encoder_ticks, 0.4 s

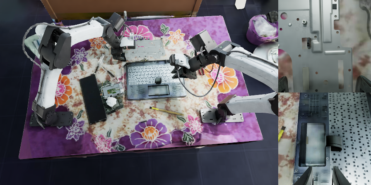R joints 36 69 47 -42 -34 -48, 162 -176 133, -4 66 -75, 100 4 -1, 23. L joints -37 133 103 -46 18 49, 363 63 15, 0 -39 -92, -100 -1 1, 78. Camera -222 -11 853, 38 0 -92, -2 -100 -1
2460,2838,2585,1566,1666,1499,23,1622,3557,3218,1527,2257,2608,78

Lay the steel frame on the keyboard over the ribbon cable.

2460,2838,2585,1566,1666,1499,22,1622,3562,3220,1525,2253,2605,68
